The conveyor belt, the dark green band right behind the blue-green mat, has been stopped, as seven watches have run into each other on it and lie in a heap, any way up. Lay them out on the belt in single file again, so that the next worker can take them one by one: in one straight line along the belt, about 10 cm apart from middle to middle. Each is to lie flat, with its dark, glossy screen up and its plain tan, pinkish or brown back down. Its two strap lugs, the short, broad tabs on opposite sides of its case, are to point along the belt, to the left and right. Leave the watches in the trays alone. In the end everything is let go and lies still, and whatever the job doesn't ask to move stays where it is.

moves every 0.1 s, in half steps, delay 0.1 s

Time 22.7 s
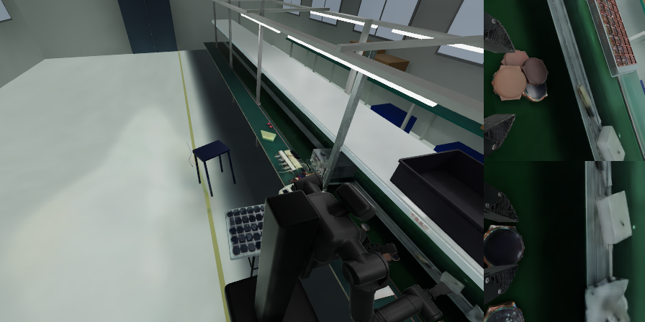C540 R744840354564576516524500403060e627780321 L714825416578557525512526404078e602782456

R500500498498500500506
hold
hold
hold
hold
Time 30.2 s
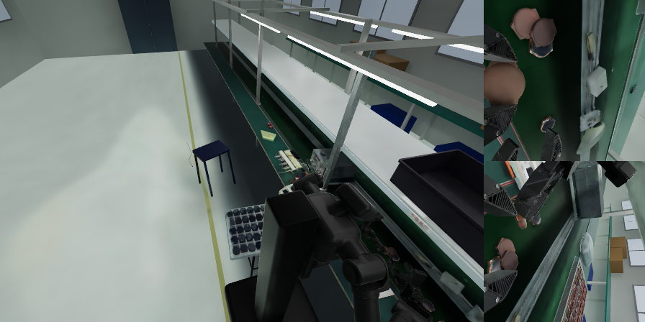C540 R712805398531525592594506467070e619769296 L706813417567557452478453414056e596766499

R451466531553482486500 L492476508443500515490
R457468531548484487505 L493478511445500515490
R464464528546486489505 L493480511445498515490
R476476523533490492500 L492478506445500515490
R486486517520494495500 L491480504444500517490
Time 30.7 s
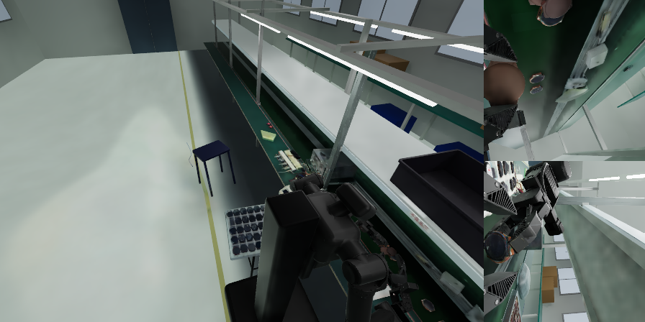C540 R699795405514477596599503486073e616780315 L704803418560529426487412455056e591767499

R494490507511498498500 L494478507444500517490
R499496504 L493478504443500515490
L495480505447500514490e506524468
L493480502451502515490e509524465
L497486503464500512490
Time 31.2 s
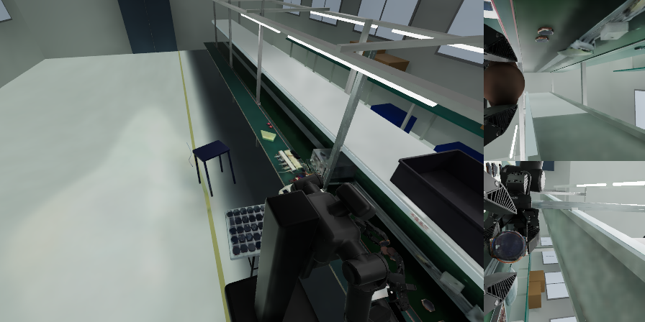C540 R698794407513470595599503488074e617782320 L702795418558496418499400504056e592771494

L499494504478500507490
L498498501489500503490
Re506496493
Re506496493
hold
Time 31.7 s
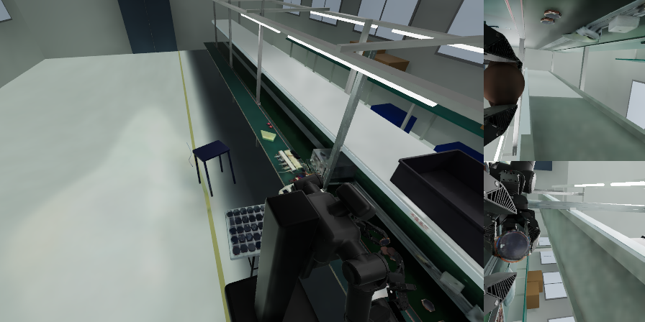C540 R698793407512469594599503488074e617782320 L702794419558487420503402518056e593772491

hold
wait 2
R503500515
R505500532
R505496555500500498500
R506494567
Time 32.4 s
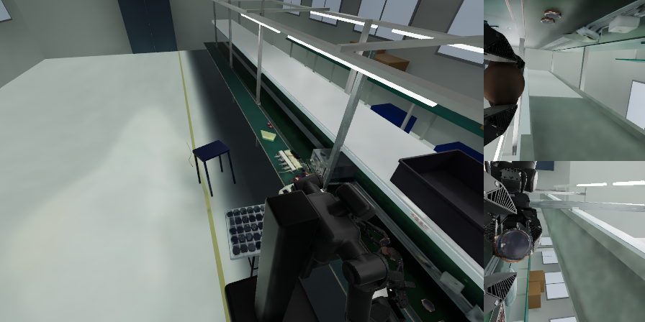C540 R699794411513470595599503487074e619782321 L702794419558487420503402518056e593772491

R505492557
R505494538
R503498523e518496502
R500498516e517496496
R496502507499498498460
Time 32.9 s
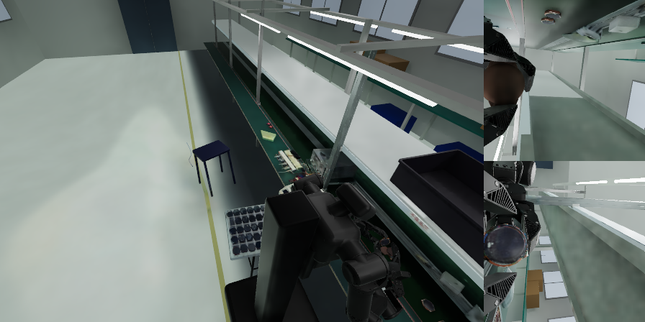C540 R700793421513469594599502487074e622782327 L702794419558487420503402518056e593772491

R500500502500500498460
R500500500500500500460
R500500502500500500460
R500500502500500500460
R500500500500500500460
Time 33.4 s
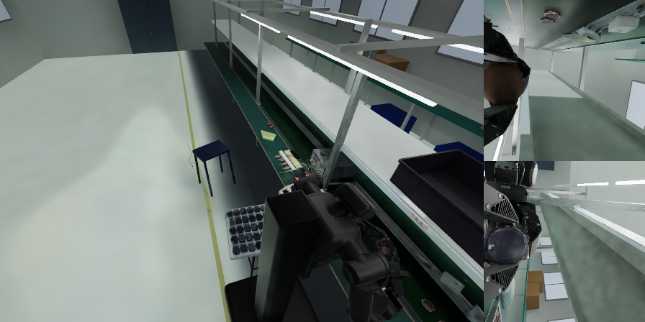C540 R700793422512470594599501488054e623782326 L702794419558487420503402518056e593772491

L498500500500500500520
L498500500500500500520
L500500500500500500517
L503502503500500500507
hold
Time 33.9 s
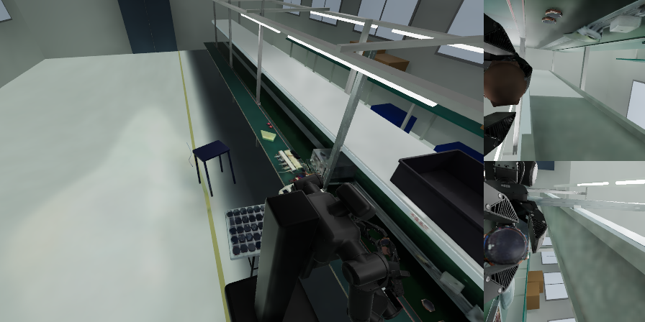C540 R700793422512470594599502487054e623782326 L702794419558487419503402518073e593772491

hold
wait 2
L497500512
L494504525
R508506494492498500490 L494516550510502494500
R514514487484496498490 L498524565518504486500
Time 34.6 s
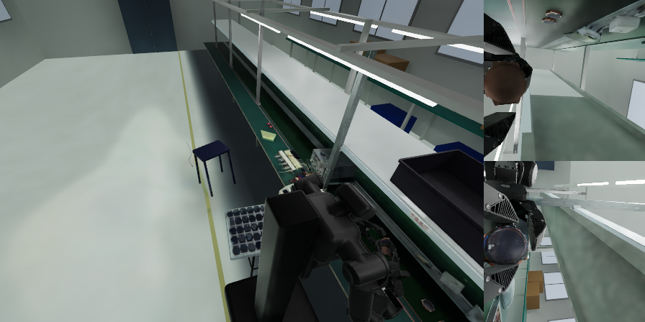C540 R700794422512471595599502488054e624781325 L701794422557487419502402518074e594771492

R528528468468492496490 L517526549530508477500
R538540454453490497490 L528530521539512468500
R549542442446490495490 L537524507542512463500
R547544443444486493490 L537526501542512465500
R549544444444486493490 L535524498542514465500
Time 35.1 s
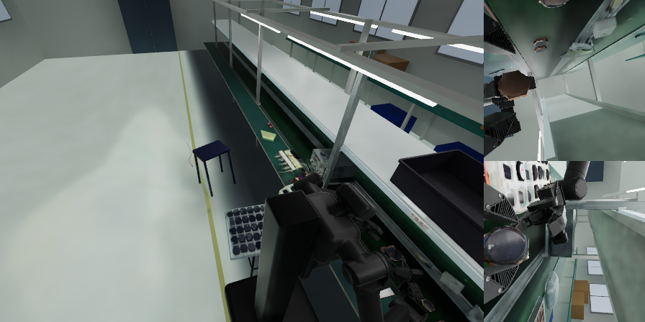C540 R708804412504507600600497496054e632774311 L705803430548500412477403487074e603766496

R551542444444488494490 L537524501542514465500
R549542444444488494490 L537524501542514463500
R548542446446486495490 L535526500542514465500e530494487
R550542446446486495490 L533528500542514465500e526496486
R555542445444486494490 L537522501540512464500
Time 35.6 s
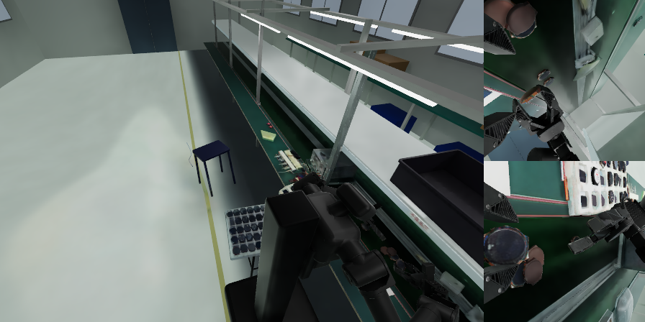C540 R718816398494551586599495510054e646763304 L713810430540519410448424461074e612762494

R555542443444486493490 L535526500542512465500
R555544445446488493490 L535528500542514465500
R548554454458490496490 L535530500542514465500
R545562458469492499490 L534530502542512465500
R530560470484498500490 L531526501539512468500
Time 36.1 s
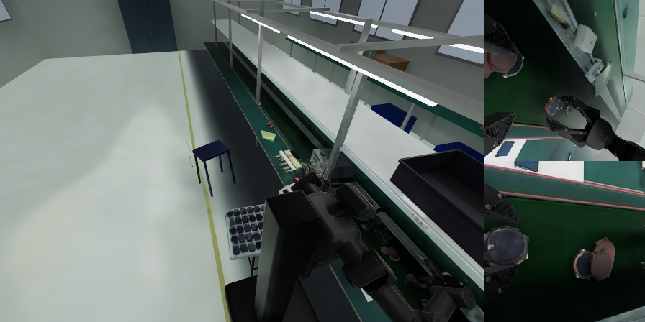C540 R732832382489586550597499523054e661754313 L723818431540542418421469446074e618760491

R518548486 L529526501536512470500
R505532495 L522516501526508479500
R502518500 L512512501515504489500
R501506504500498500517 L508504502508502494500
R499502504500498500517
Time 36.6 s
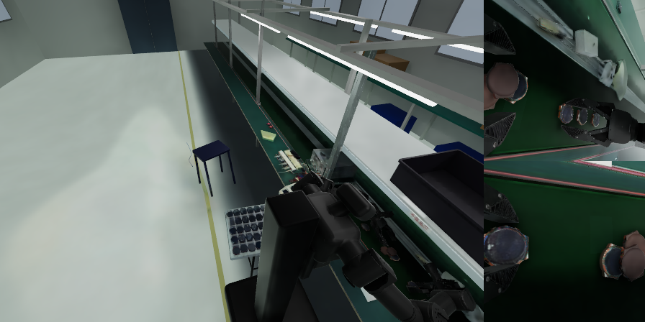C540 R735841378489588545597500523054e664754321 L729823431543552426414498449074e621759490

R499500504500500500515
R499502504500500500507
hold
hold
hold
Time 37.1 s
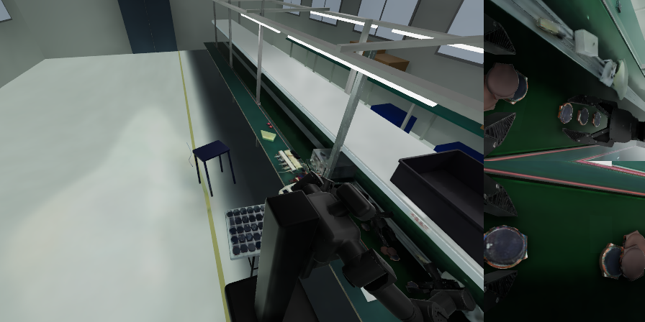C540 R735841378489588545597500524070e664754321 L729823431543552426414499449074e621759490

hold
R498490500
R499480498
R498452491502506500500
R498432489504512499500
R487436501511528497500
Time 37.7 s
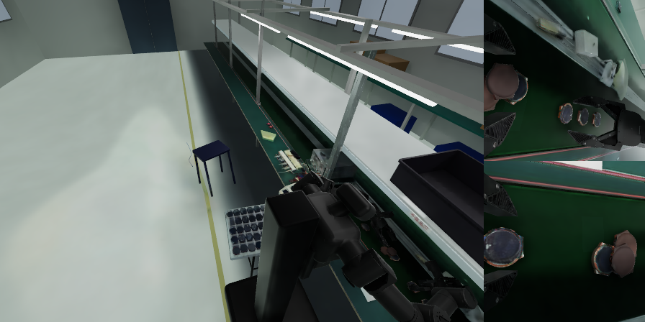C540 R735834379490588547598500521070e662754317 L729823431543552426414499449074e621759490

R476452515517542498500
R462472520519546498500e426542447
R464480522519548498500e422550465
R461486523521548499500
R462484528521548499500
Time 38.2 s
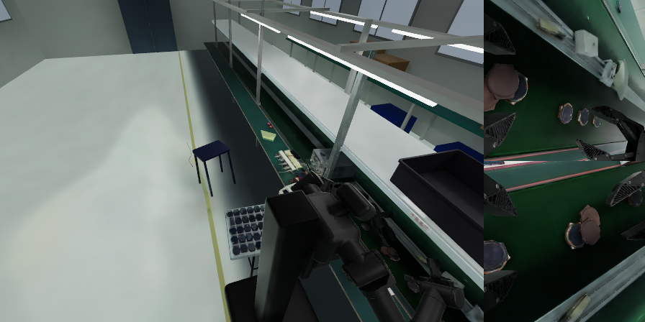C540 R731823383515580559598496481070e648760304 L729823431543552426414499449074e621759490

R465486524518544500500
R468486523516538500500
R476490515512526501500
R481494510510516502500
R494498501504508501500
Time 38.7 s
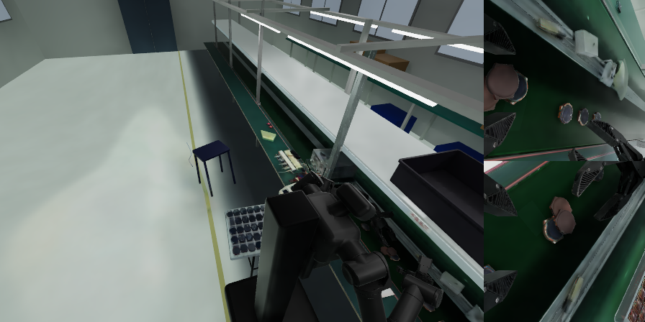C540 R725819389535571561587499450070e633771306 L729823431543552426414499449074e621759490

R496502499
hold
hold
L503514495
L509528488
L512548478
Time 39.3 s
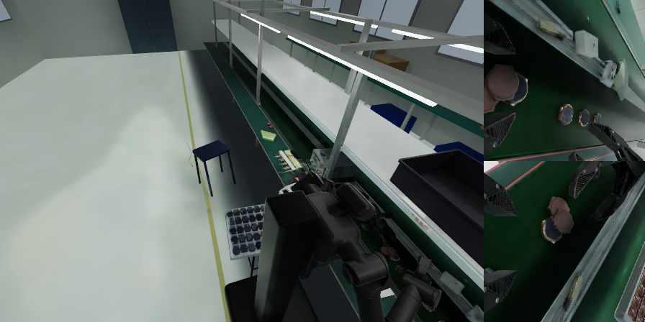C540 R724819389536571561586500449070e631772307 L730824430543552427414499449074e622759487

L517560473
L512550478
L507534487
L505520497
L501512496
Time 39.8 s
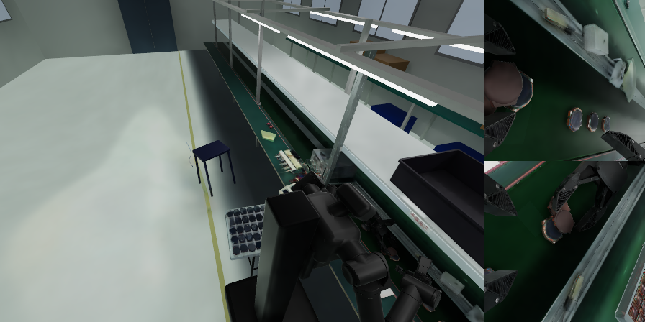C540 R724819389536571561586500449070e631772307 L733835425543552426414499449074e629761475

L500506498498502500460
L500502498498502500460e507498487
L501500502500500502460
L500498502500500500460
L500498500500500500460
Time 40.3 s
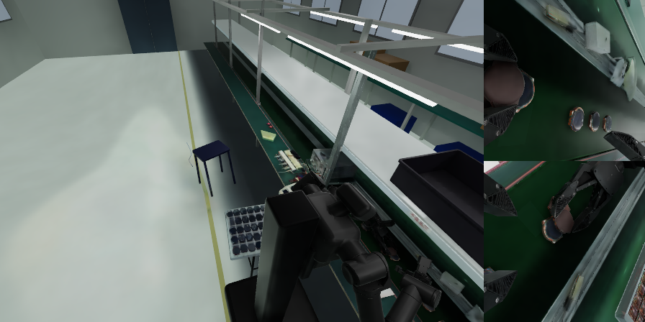C540 R724819389536571561586500449070e631772307 L733836425543552426414499450056e631761471

L500500502500500500460
L498494501
L500486500
L497466503
L494450507500498500490
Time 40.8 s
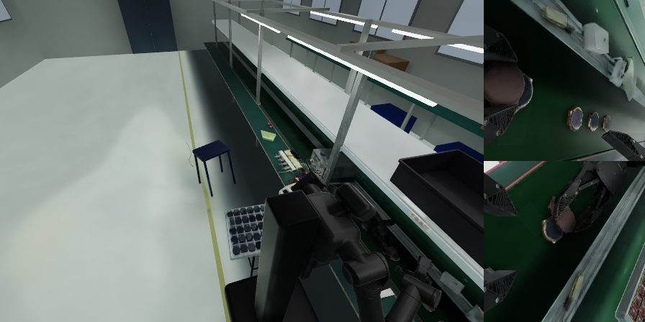C540 R724819389536571561586500449070e631772307 L733834425543552426414499450056e629761475

L473442537502492500490
L453440557501486502490
L456460553501490502490
L471474526500496500490
L486488507
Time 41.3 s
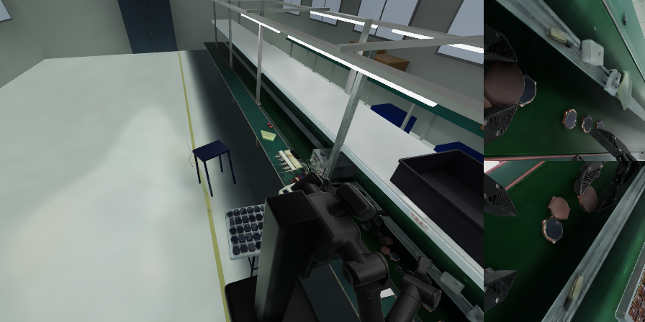C540 R724819389536571561586500449070e631772307 L726822436548554431418498443056e616759494

L493496502
hold
hold
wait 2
R494492507507498498500 L496496499493496504490
R487486511515494497500 L495494497488494507490
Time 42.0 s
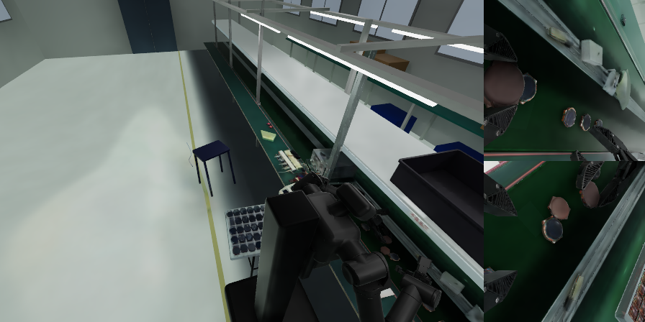C540 R724819389536570561586500449070e630773306 L725821436548553430419497442056e614759496

R472474520532488495500 L488488491476490515490
R464464522545484494500 L481480485462484522490
R456466518549484493500 L477476484457482524490
R454466522551484494500 L477478486455482526490
R453466525553482494500 L479476487455480526490
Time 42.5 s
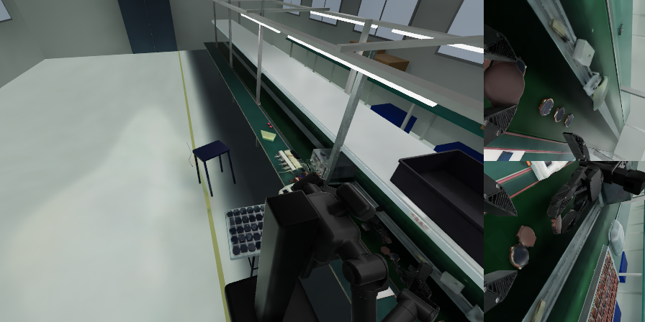C540 R716808396530541586592510463070e619775304 L721816433549540423430466438056e610762496

R455462526553482494500 L477478484455480526490
R456460526553482494500 L476476482455482526490
R458460527553482492500 L477478484454480528490
R464462528551484494505 L478476482455480526490e456534477
R466462529547484493505 L476478482455482526490e453536472
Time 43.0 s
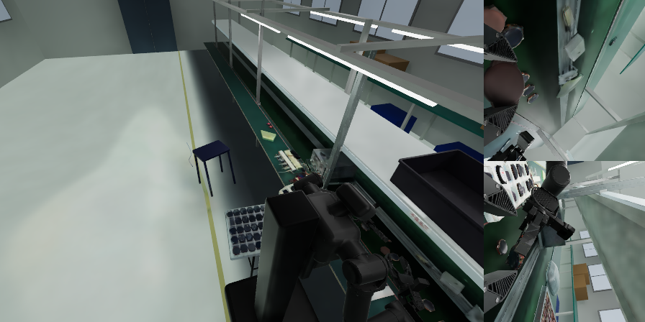C540 R704797403514493599598516487070e613780314 L716810429557519420454427450056e601768494

R478472521532488494500 L475476484452480527490
R490482516519494497500 L477478486453480525490
R496488507509498498500 L474478481453482525490
R499496506e514494485 L474478481454482528490
Re516492477 L476478482455480526490
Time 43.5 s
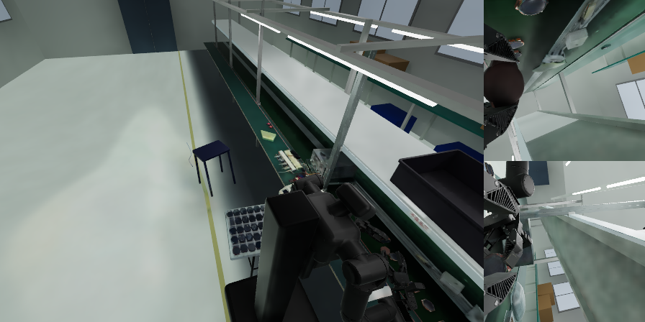C540 R700791407507472596599515497074e615783323 L710803425568501427481404481056e589776487

R498504501 L475478484453480525490
L474480481452480527490
L475478484455480526490
L475478484457482524490
Re512494486 L477480484459484523490
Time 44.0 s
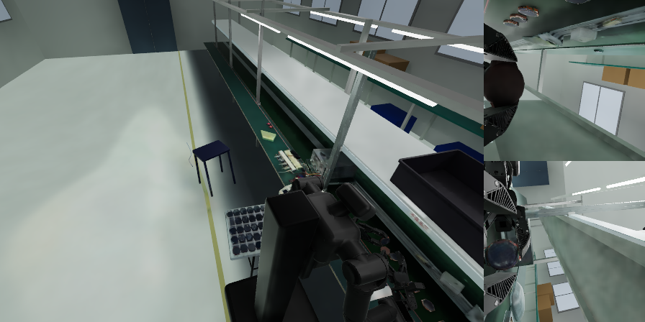C540 R699791407507472596599514497074e617782321 L705797422581492443505402521056e575781476

Re512494484 L484486488472488514490
L488490491482492508490
L496496499493496504490
hold
hold
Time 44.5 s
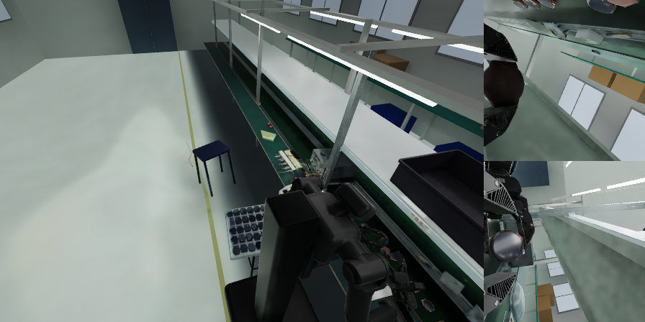C540 R699791407506472596599514497074e618781319 L702794420586490451512409539056e566783468

hold
hold
hold
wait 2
R501502515
R499504531
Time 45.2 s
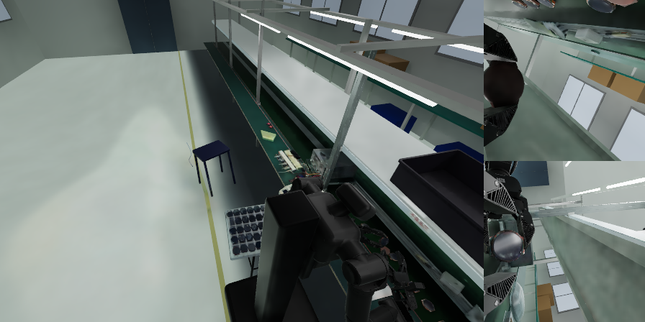C540 R699792407507472596599514497074e618781320 L702794420586490451512409539056e566783468

R497504555
R497506569
R498502559 Le502496517
R498498543e516500510 Le503496519
R500498525e517496498
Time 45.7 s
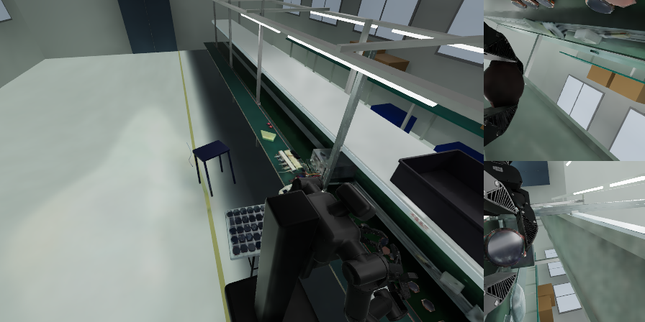C540 R699793419507472596599514497074e620783326 L702795420587491451512409539056e567783469

R496502516
R499502506500500502460
R500500502500500502460
R498500501500498500460
R500502500500500500460
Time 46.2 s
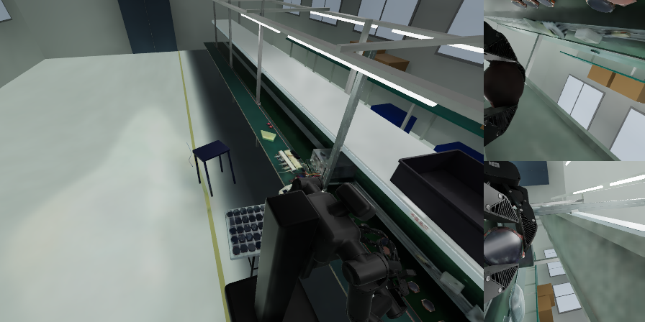C540 R699793422507472596599515497053e622782326 L702794420587490451512409539056e567783470

R500502500500500500460
R500502500500500500460
L498500500500500500519
L498498500498500500519
L500498500498500500517
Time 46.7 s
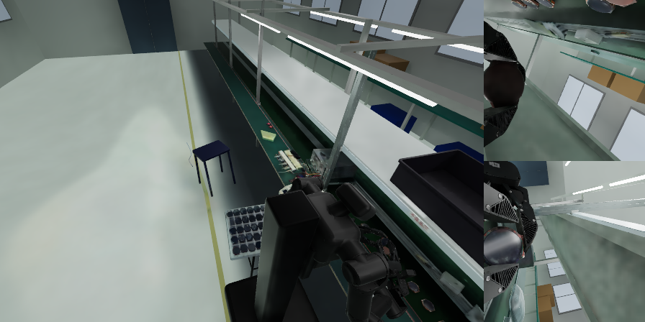C540 R699793422507472596599515497053e622782326 L702794420586490451512409539062e567782471

L500504500500500502508
L500504500
hold
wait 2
L493504511
L487508521
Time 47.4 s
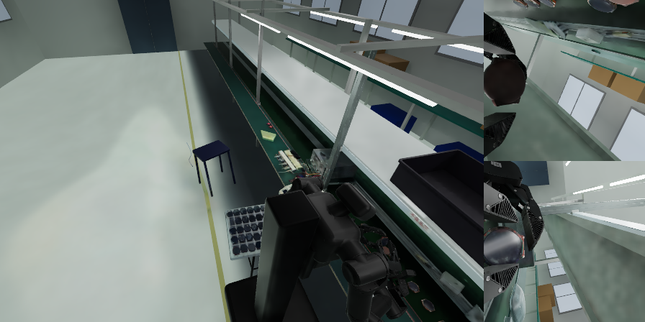C540 R699793422507472596599515497053e622782325 L702794420586490451513409540074e567782472

R505506497492498498490 L479520542512506495500
R512516495486496497490e526486471 L476530556521512489500
R527534484469492492490e546476456 L499534547537518484500
R534552479453486491490 L517530525546522480500
R544554472448486487490 L528520511549526477500
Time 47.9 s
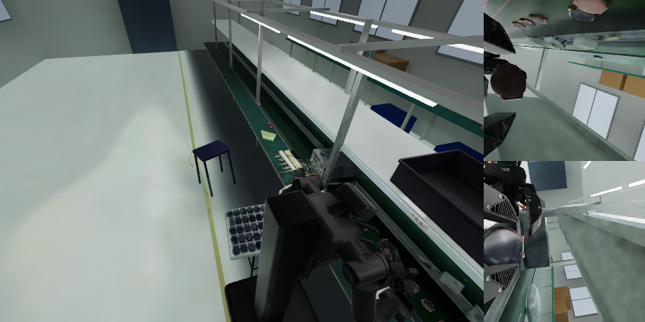C540 R702799421501488599599512500053e628779321 L698801428580494440508403521074e570778482

R546554472446484485490 L529522507549526477500
R546556472446484487490 L531518508549526477500
R548554473446484487490 L529520507549526477500
R548554473446484487490 L529518507547526476500
R548554471446484487490 L527520507546526478500
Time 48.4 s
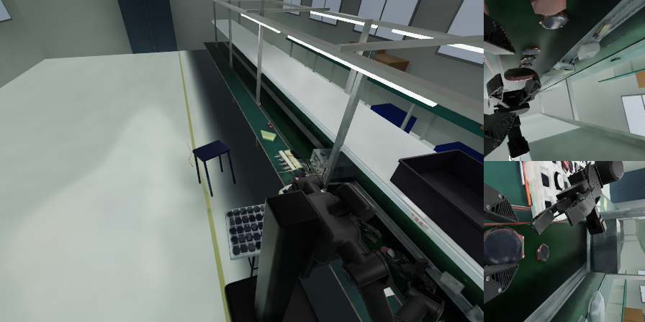C540 R713814414489536593599503511053e645769315 L704808429564509423487403477074e587773492

R550556471446486485490 L529520507548526479500
R551558469446486485490 L529518507549528477500
R550564473457488490490 L528518505549528477500
R551570477469490492490 L527520507549526477500e551476502
R536564480482496498490 L527520507547526476500e548478499
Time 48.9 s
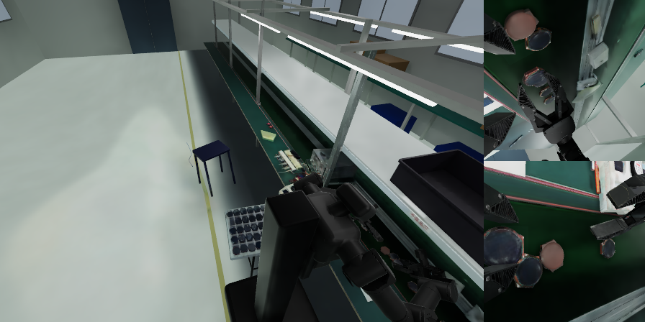C540 R725831406485573567597499523053e659760323 L710815431548534419460426445074e603765496

R521548489494500501490 L528518503546526478500
R510532492 L528518503548528479500
R503520497 L526518502547528476500
R502508499498500500518 L528518503547528476500
R500508498498500500518 L524520502546528478500
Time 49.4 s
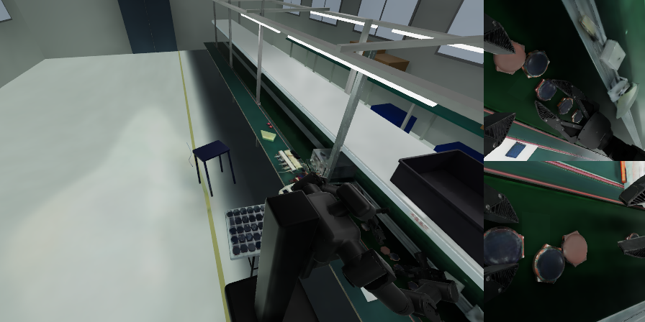C540 R729839404484576563597500524054e664758332 L717822433539559430434465434074e614759496

R499506498498500500516 L525516500544526480500
R500504498500500500507 L522516501542524481500
R501490494 L517510498528516486500
R502478490 L511504498517510490500
R499448479500512498500 L506502501509506496500
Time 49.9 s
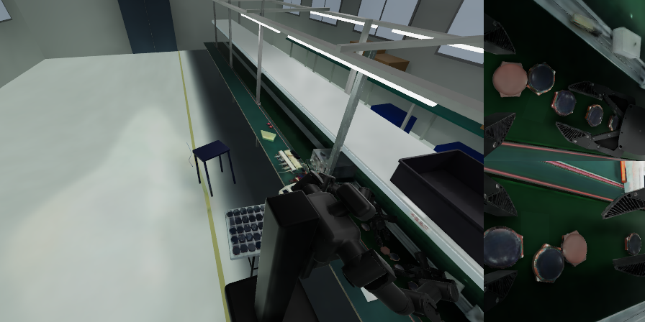C540 R729838404484576563597500524070e663758331 L721826433537574445419497441074e621755494

R496428466502524499500
R487438460504538499500e430528398 L504496501e499506496
R481460458506552499500e416538416 Le495508497
R473476460508558500500
R473482458506558499500
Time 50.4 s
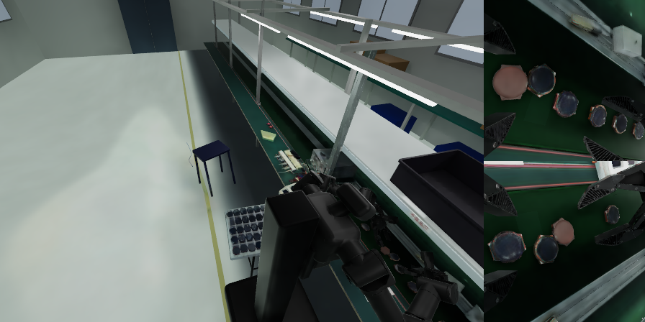C540 R729823397508574567600499490070e650763312 L722826433537575446418500443074e622755494

R474484465506554501500
R473484467506550501500
R480488481506534501500
R484496488504522501500
R494500492502510500500
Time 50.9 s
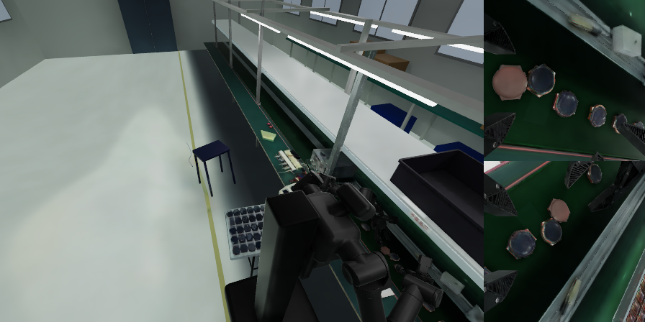C540 R725819389535571561587500451070e633772307 L722826433537576446418500443074e622755494

R494502499
R499502498
R499504498
R499504498
R499504498
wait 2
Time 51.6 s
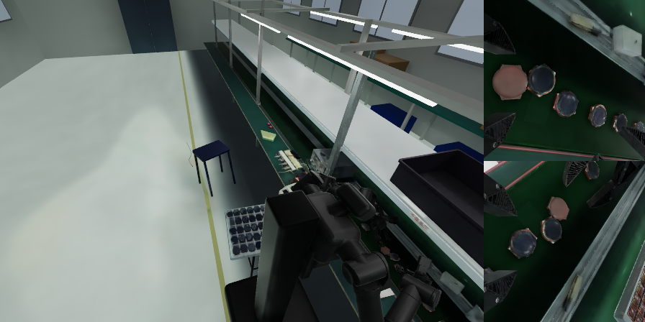C540 R724819389536570561586500449070e631773307 L722826433537576446418500443074e622755493

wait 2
L503516497
L506530491
L510552486
L512566484
L507558487
L502542492
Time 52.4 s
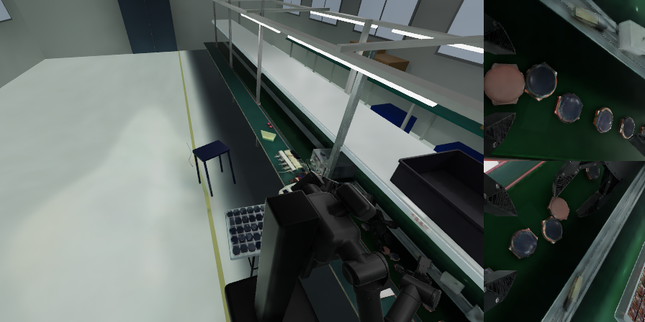C540 R724819389536571561586500449070e631773307 L725836430538575446418500443074e624758488

L503522497
L502514499
L501508502500500500460
L500504502500500500460
L497504503500500500460
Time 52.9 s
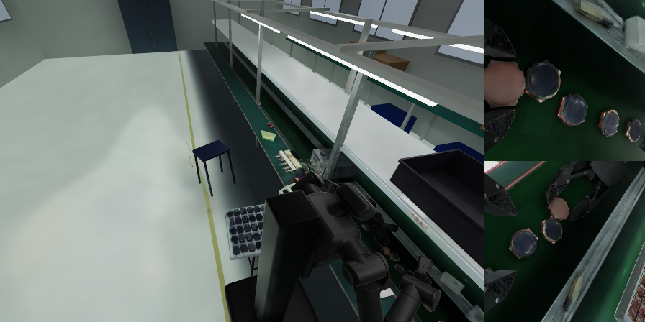C540 R724819389536571561586500449070e631773307 L726839429538575446418500443061e625759484

L495508503502500500460
L495508503502500500460
L495508503501500502460
L495500503
L495492503
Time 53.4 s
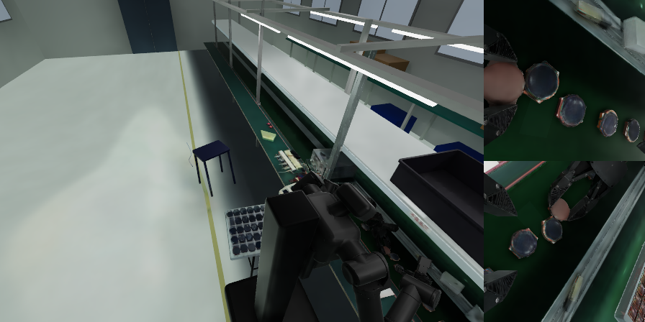C540 R724819389536571561586500449070e631773307 L726839429538575446418500443056e625759485

L492466508
L493442513499498498490
L483418535498492493490e456494555
L468410556498488493490
L469434550497490495490
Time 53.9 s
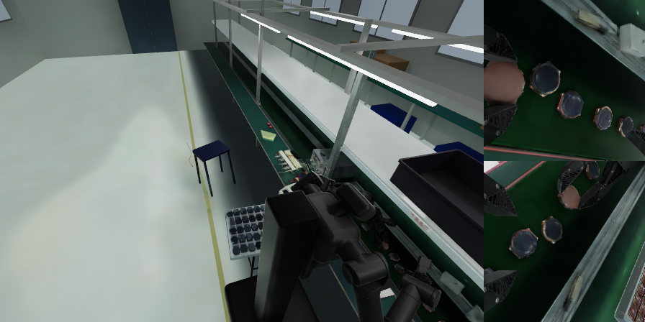C540 R724819389536571561586500449070e631773307 L720829434539576447420500440056e620758492

L482454531497494495490
L494476509
L503486505
L507490498
L506490499
